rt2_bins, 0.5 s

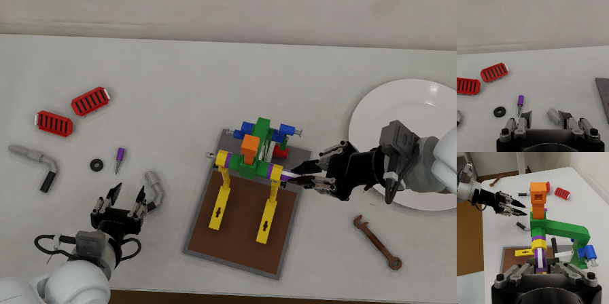R 469 -83 238, 14 69 -71, 98 -21 -1, 18. L 484 222 75, 85 -6 -53, -6 -100 1, 46. Camera 113 -1 1092, 42 3 -91, 8 -100 0

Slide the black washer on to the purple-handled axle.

0 128 128 128 128 128 128 255 129 169 109 128 122 135 121
